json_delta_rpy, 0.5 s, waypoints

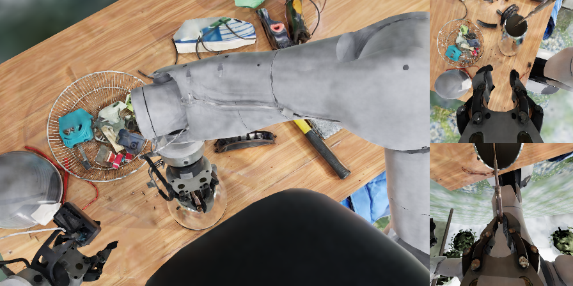R 267 -28 363, -47 15 -87, -28 -96 -2, 9. L 313 158 357, 22 -63 -75, -95 -32 0, 34. Camera 177 -7 1089, 23 -15 -96, -55 -84 0

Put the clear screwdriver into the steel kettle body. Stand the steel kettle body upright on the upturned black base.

{"right": {"position": {"x": 23.5, "y": -8.6, "z": -105.0}, "rotation": {"roll": -0.9, "pitch": 0.2, "yaw": -0.1}, "grip": 0.00}, "left": {"rotation": {"roll": -0.1, "pitch": -0.1, "yaw": 0.1}, "grip": 0.29}}
